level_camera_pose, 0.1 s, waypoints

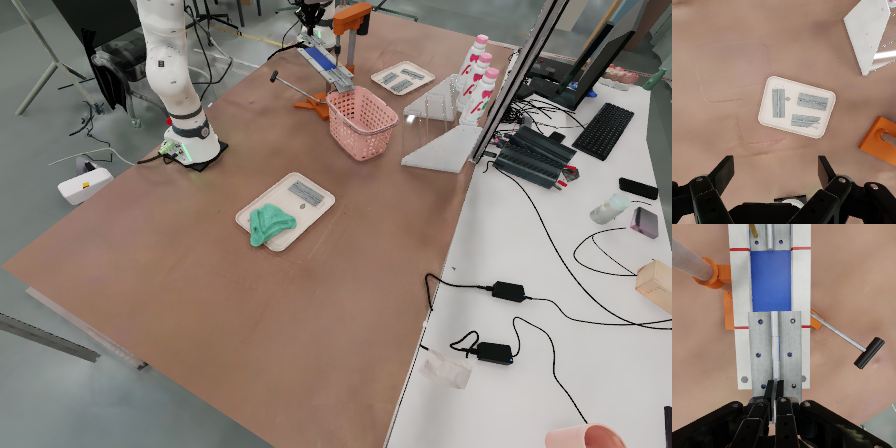R -77 580 1394, -1 100 0, -86 -1 -51, 8. L 464 370 1596, -6 100 2, -55 -2 -84, 88. Camera 858, 4 81 58, 100 -5 0
R481645599499600500414499449008 L616593649494600502445498416088

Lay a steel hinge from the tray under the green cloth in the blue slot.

R481646600498600500415498448000
